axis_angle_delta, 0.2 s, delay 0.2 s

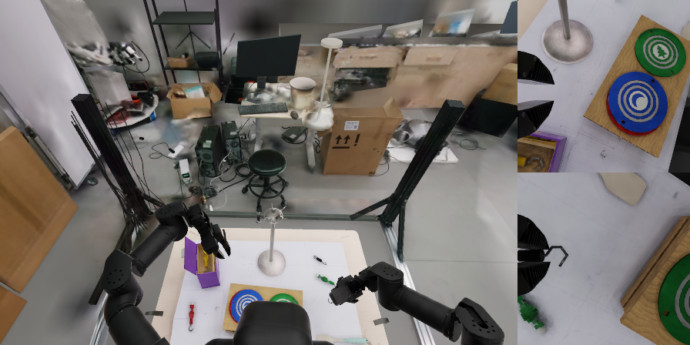R 350 -287 88, 4 26 -96, 86 48 17, 13. L 462 180 238, -14 -36 -92, -41 87 -27, 18. Camera -75 20 1256, 71 2 -71, 2 -100 -1

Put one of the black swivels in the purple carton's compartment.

right position: 0.2 8.5 4.0; rotation: 0.98 -0.16 -0.15 24.0; gripper: 0.0
left position: -3.9 -4.4 -0.2; rotation: -0.79 0.42 0.44 22.9; gripper: 1.9
